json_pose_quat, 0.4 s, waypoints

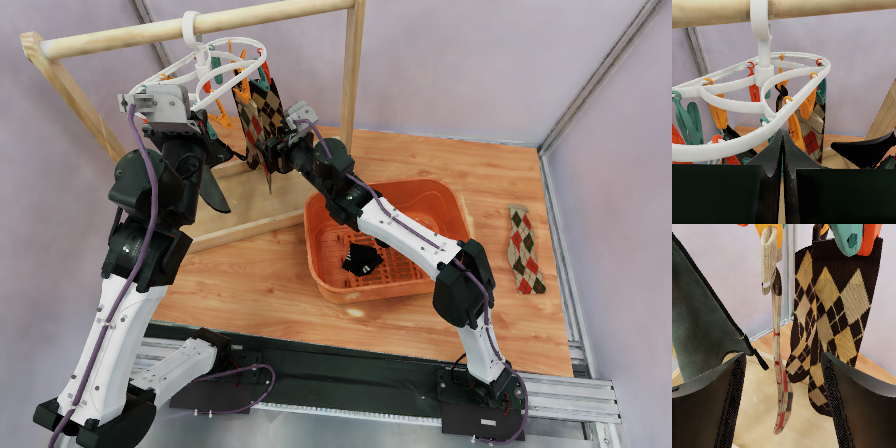R 421 210 332, 64 76 11, 76 -65 -1, 61. L 310 282 498, 99 7 15, 7 -100 0, 0. Camera -118 36 944, 49 2 -87, 8 -100 2
{"right": {"position": [0.421, 0.210, 0.332], "rotation": [0.316, -0.608, -0.278, -0.674], "gripper": 0.061}, "left": {"position": [0.310, 0.282, 0.498], "rotation": [0.029, -0.650, -0.022, -0.759], "gripper": 0.000}}

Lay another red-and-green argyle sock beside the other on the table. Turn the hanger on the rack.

{"right": {"position": [0.441, 0.247, 0.330], "rotation": [0.317, -0.611, -0.289, -0.665], "gripper": 0.062}, "left": {"rotation": [0.029, -0.649, -0.022, -0.760]}}
